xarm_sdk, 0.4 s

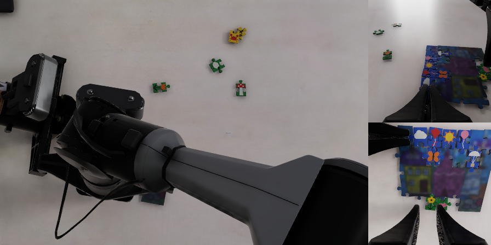R 193 40 30, 1 0 -100, -16 -99 0, 19. L 278 62 11, -10 -89 -44, -99 10 2, 1. Camera 19 -10 831, 31 -6 -95, -1 -100 6
right.set_servo_cartesian([193.0, 40.3, 30.0, -179.8, -0.5, -9.1])
right.set_gripper_position(163)
left.set_servo_cartesian([278.2, 62.4, 11.1, 177.6, -64.1, -93.5])
left.set_gripper_position(12)

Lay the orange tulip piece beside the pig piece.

right.set_servo_cartesian([243.0, 15.1, 47.2, -180.1, -0.4, -3.7])
right.set_gripper_position(164)
left.set_servo_cartesian([278.1, 62.4, 11.2, 177.6, -64.1, -93.6])
left.set_gripper_position(9)
